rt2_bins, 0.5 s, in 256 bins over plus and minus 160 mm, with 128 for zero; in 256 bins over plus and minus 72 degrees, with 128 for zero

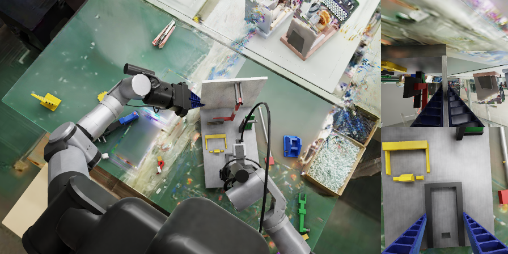R 342 -27 40, 33 22 -92, 57 -82 1, 64. L 476 199 79, 44 -65 -63, 82 57 -1, 9. Camera 118 25 1130, 24 15 -96, 53 -85 0

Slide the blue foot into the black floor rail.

0 129 129 127 128 128 125 123 135 127 127 128 128 125 255
